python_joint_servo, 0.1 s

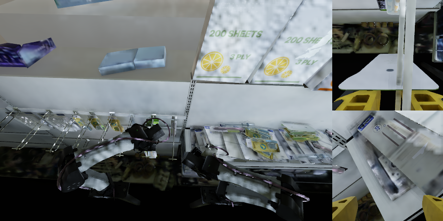R joints 63 61 37 -52 44 95, 186 -198 128, 69 -17 -70, -49 -82 -29, 63. L joints -54 84 71 -66 -16 -53, 207 106 166, 32 2 -95, 2 -100 -2, 20. Camera -99 -8 882, 62 2 -79, 5 -100 1
right.servo_j([1.095, 1.062, 0.639, -0.911, 0.766, 1.659])
right.gripper.move(0.063)
left.servo_j([-0.935, 1.467, 1.233, -1.155, -0.279, -0.926])
left.gripper.move(0.020)

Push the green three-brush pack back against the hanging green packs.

right.servo_j([0.871, 1.018, 0.703, -0.964, 0.653, 1.493])
right.gripper.move(0.059)
left.servo_j([-0.879, 1.515, 1.288, -1.131, -0.258, -0.846])
